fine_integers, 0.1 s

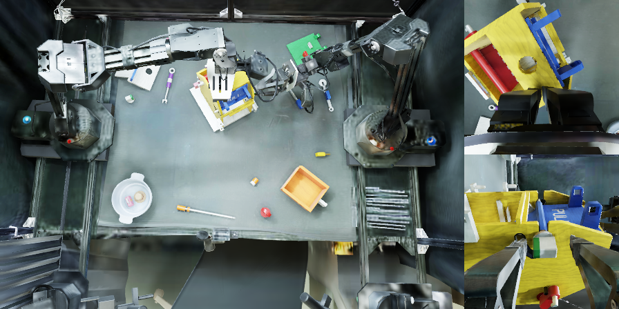R 106 -84 141, -51 86 1, 0 -1 100, 41. L 79 28 227, -3 0 -100, -100 -3 3, 0. Camera -267 -11 1064, 19 0 -98, 2 -100 1
10647,-8393,14129,5299,-19132,-19272,4099,7871,2807,22728,22441,-21721,-389,0

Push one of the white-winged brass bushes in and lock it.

12145,-9801,14122,5044,-19250,-19407,4140,8079,2968,21105,22574,-21835,-875,0
